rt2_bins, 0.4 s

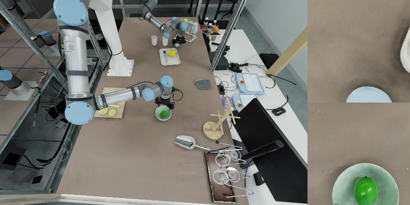R 480 -592 119, 0 0 -100, 93 -36 0, 88. L 633 430 28, -13 39 -91, -94 -33 0, 86. Camera 448 -1142 1009, -5 56 -83, 100 5 -3

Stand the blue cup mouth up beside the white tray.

0 128 128 128 128 128 128 0 126 134 128 74 109 130 5
